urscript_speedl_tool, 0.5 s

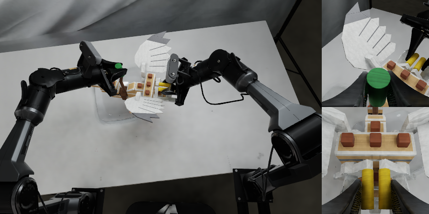R -17 634 348, -70 70 8, 13 1 99, 31. L -153 547 367, 72 48 50, 57 -1 -82, 19. Camera 840, -5 92 40, 100 6 0

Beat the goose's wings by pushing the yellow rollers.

speedl(in_tool([0.008, 0.003, -0.004, 0.01, -0.02, 0.00]), a=5) # right
rq_move(34) # right
speedl(in_tool([0.000, 0.000, 0.000, 0.00, 0.00, 0.00]), a=5) # left
rq_move(255) # left
